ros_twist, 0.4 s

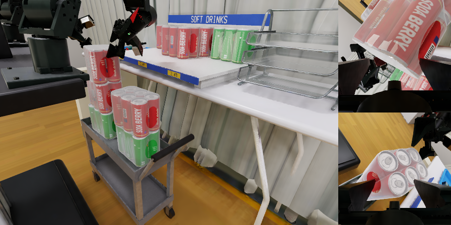R 263 47 105, -27 77 -57, 56 61 57, 86. L 237 199 102, 32 -81 -49, 64 57 -52, 86. Camera -86 -667 205, 61 65 -45, 73 -68 2

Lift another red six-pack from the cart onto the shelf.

right_twist: {linear: {x: 0.005, y: 0.035, z: 0.031}, angular: {x: 0.19, y: -0.01, z: 0.03}}
right_gripper: {position: 0.086}
left_twist: {linear: {x: -0.018, y: -0.029, z: 0.015}, angular: {x: -0.15, y: 0.05, z: 0.00}}
left_gripper: {position: 0.086}
